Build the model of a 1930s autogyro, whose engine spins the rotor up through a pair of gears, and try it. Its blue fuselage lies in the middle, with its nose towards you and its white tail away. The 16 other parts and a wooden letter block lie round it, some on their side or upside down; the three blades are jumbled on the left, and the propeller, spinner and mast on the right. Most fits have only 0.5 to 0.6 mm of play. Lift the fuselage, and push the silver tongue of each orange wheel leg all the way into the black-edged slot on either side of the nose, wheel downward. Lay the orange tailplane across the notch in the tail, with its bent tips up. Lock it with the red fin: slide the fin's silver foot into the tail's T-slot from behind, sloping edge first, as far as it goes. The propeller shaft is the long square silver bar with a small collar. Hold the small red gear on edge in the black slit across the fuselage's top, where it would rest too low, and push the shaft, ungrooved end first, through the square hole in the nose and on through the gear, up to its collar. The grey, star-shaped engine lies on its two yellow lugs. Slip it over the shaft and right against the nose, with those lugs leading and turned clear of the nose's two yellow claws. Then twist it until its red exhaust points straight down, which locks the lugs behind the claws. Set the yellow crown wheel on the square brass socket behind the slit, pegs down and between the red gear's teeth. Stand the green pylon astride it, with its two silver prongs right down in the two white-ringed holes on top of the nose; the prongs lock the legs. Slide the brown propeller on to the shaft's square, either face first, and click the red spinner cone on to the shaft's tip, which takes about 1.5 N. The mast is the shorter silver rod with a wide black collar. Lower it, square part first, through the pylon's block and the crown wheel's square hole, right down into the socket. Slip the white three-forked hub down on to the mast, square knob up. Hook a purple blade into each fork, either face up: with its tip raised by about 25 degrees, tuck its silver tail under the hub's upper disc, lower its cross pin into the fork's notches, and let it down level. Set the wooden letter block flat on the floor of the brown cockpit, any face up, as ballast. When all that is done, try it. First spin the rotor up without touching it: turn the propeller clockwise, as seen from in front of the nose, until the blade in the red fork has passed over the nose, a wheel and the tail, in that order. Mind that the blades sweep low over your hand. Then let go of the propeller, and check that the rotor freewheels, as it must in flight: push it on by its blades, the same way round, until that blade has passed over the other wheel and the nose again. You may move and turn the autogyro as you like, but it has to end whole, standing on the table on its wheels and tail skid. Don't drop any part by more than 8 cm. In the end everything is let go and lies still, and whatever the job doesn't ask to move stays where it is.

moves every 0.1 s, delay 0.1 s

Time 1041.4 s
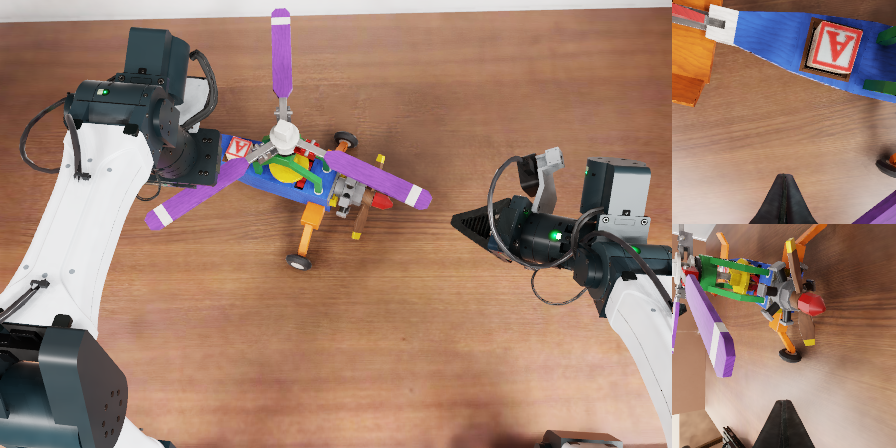C569 R538685322422550538554584501000 L455687338501597525600501492000

L521496468501509500500
L521497471501509500500
L519497477501508500500
L517497480501508500500
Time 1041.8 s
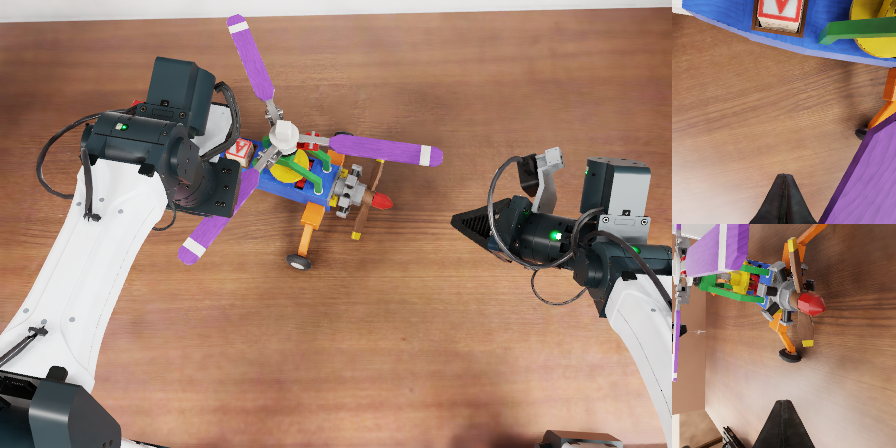C569 R538685322422550538554584501000 L461686329503597525599501483000

L515497482501507500500
L515498483501507500500
L515497484501507500500
L515496484501507500500
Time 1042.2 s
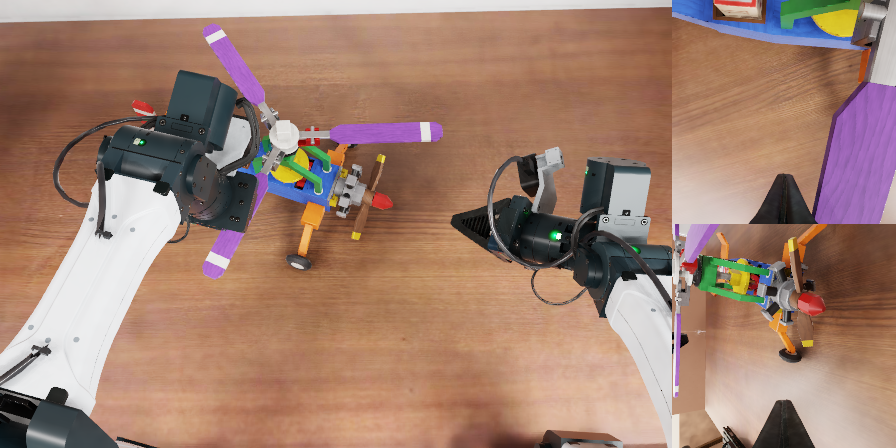C569 R538685322422550538554584501000 L466686326505597525597501477000

L512487485501506500500
L509478486500505500500
L506467489501504500500
L505456497504503499500
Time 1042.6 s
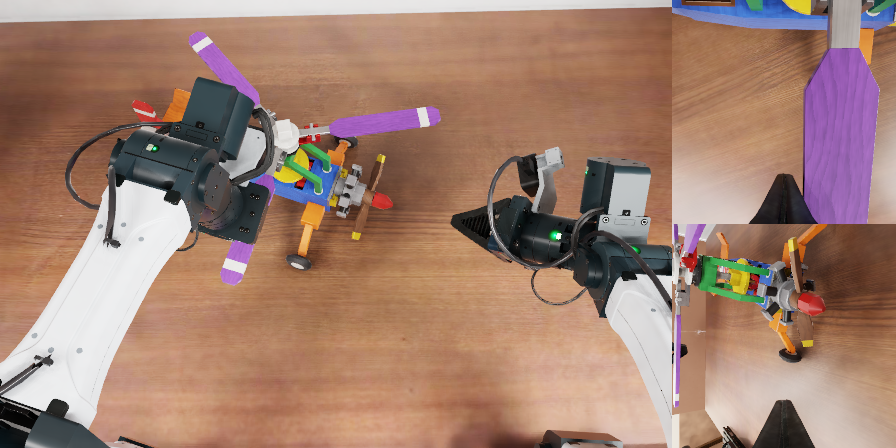C569 R538685322422550538554584501000 L469684322505597522596501472000

L504467499504502499500
L504481499503502499500
L503492496
L503494495
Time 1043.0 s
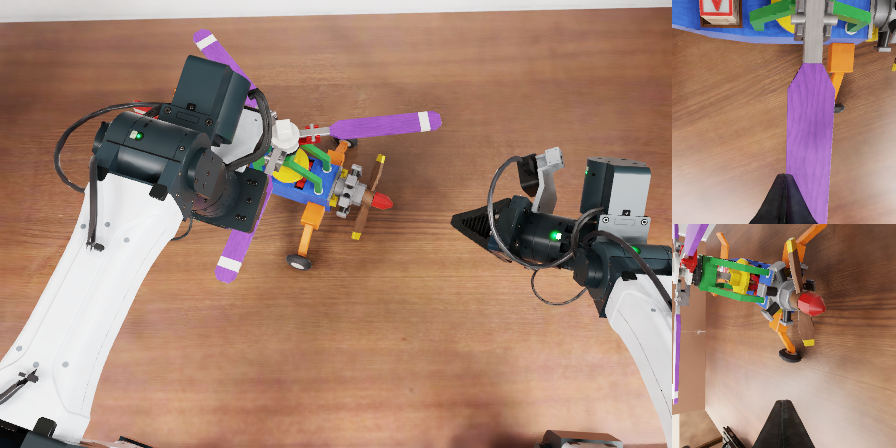C569 R538685322422550538554584501000 L470676322506597525596501472000

L503494496
L503494496
L502494497
L501495498
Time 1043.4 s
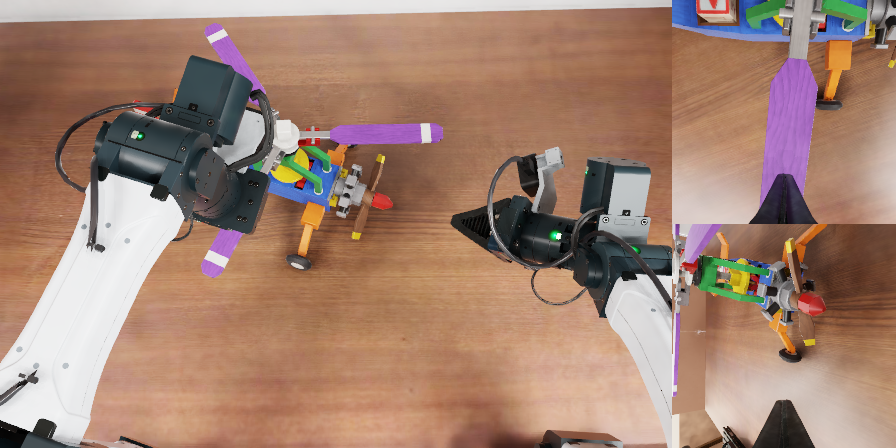C569 R538685322422550538554584501000 L471675322506597524596501471000

L500496498
L500497499
L500497499
L500498499
